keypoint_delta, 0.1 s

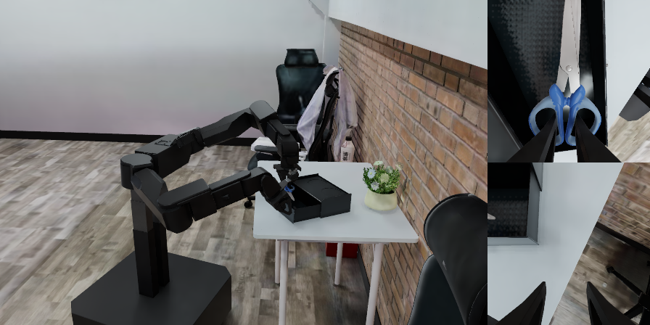R 152 687 1392, 53 82 22, 39 -1 -92, 42. L 174 700 1628, -2 100 0, -98 -2 -22, 19. Base. Camera 790, 0 34 94, 100 0 0

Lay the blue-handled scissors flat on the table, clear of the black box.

R500500500498500504502500495 L502494500513500502490499497 B500500500
